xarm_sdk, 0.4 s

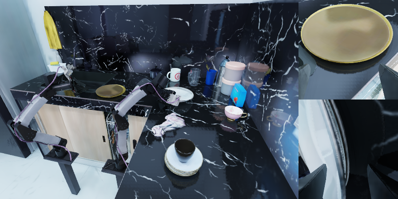R 281 -498 39, 55 -54 -63, -57 30 -76, 49. L 238 88 94, 71 -71 1, -71 -71 0, 82. Camera -626 -579 549, 85 20 -49, 23 -97 0
right.set_servo_cartesian([281.0, -497.5, 39.0, -129.5, -8.5, -127.5])
right.set_gripper_position(475)
left.set_servo_cartesian([237.7, 87.7, 94.4, 17.8, -89.1, 117.3])
left.set_gripper_position(804)

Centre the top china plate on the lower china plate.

right.set_servo_cartesian([253.5, -481.6, 49.8, -129.4, -12.0, -124.8])
right.set_gripper_position(653)
left.set_servo_cartesian([237.6, 87.9, 94.5, 16.4, -89.1, 118.6])
left.set_gripper_position(805)
